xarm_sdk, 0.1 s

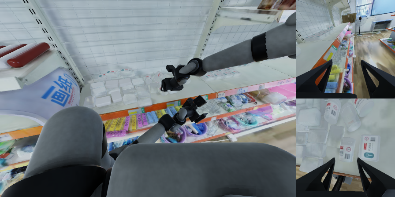R 505 -57 56, 44 30 -85, 30 -94 -18, 62. L 391 -247 10, 37 -91 -17, -93 -35 -13, 79. Base. Camera 64 62 434, 69 -1 -72, -1 -100 1
right.set_servo_cartesian([504.6, -57.0, 55.8, -168.2, -30.1, 11.5])
right.set_gripper_position(584)
left.set_servo_cartesian([391.1, -246.6, 10.4, -142.4, -77.6, -106.4])
left.set_gripper_position(748)
base.move(0.0, 0.0, 0.0)

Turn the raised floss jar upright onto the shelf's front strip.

right.set_servo_cartesian([508.3, -53.1, 36.6, -168.3, -29.0, 10.5])
right.set_gripper_position(586)
left.set_servo_cartesian([391.0, -246.5, 10.2, -142.5, -77.5, -106.4])
left.set_gripper_position(747)
